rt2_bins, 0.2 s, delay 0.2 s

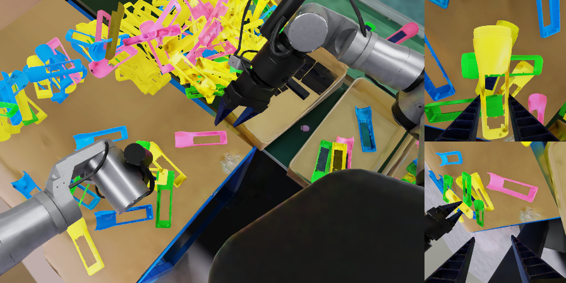R 377 -154 238, 5 62 -79, -24 -76 -61, 61. L 401 92 136, 25 -3 -97, 79 -57 22, 42. Camera 153 28 878, 29 -18 -94, -53 -85 0

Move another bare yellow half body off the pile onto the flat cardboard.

0 128 128 128 128 128 128 102 101 158 123 130 124 171 255
